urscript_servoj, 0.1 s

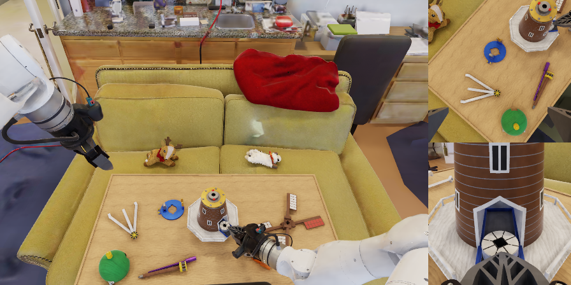R joints -7 -42 -55 -99 78 -36 -15, 476 -82 88, 68 63 -38, 67 -74 0, 0. L joints -62 -46 58 -75 -63 46 -77, 480 271 465, 20 -28 -94, -80 -60 0, 87. Camera -36 18 979, 73 -5 -68, -5 -100 2
servoj([-0.1302, -0.7308, -0.9676, -1.7218, 1.3561, -0.6362, -0.2633]) # right
rq_move(255) # right
servoj([-1.0818, -0.8006, 1.0136, -1.3047, -1.1013, 0.8007, -1.3369]) # left
rq_move(2) # left

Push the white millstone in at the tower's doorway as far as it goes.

servoj([-0.1329, -0.7469, -0.9566, -1.7087, 1.3720, -0.6297, -0.2570]) # right
